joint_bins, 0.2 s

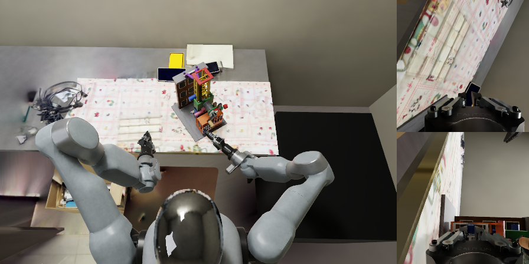R joints 12 47 -103 85 -10 -7 57, 545 -66 58, 69 72 1, -1 0 100, 14. L joints -69 -70 136 -134 80 -1 69, 493 209 170, 87 10 -48, 40 44 81, 12. Camera -1 -19 1221, 43 -1 -90, -2 -100 0

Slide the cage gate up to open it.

135 122 128 138 127 127 123 0 128 128 128 128 128 128 128 29
